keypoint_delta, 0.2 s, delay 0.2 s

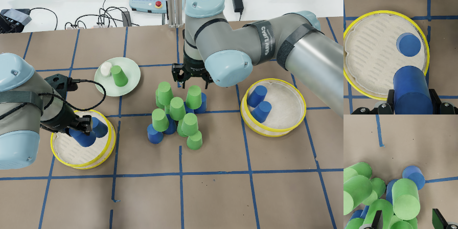R 45 614 371, 0 100 1, 100 0 -7, 67. L -311 620 222, 0 100 0, 100 0 3, 48. Camera 813, -4 91 40, 100 5 0

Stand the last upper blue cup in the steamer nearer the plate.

R500525500495500501504500500 L500547499460500499539500501
